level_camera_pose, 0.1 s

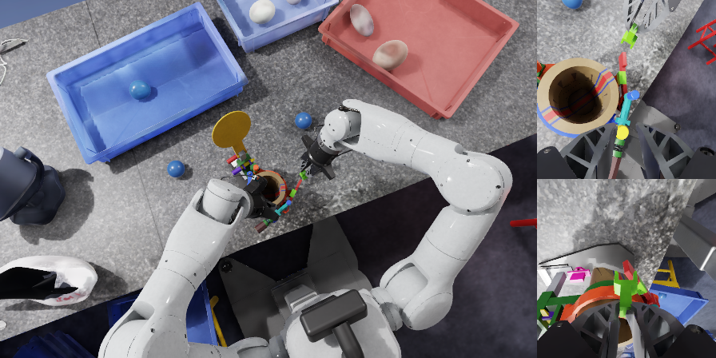R 109 1020 277, -33 90 -27, 49 -7 -87, 9. L 6 975 173, 45 87 17, 79 -30 -54, 17. Camera 1257, 0 97 24, 100 0 0
R527755319467590473549493413009 L501744293545587517579470446017

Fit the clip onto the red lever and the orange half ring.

R526755315467589468563495422000 L501744293545587517579470446018
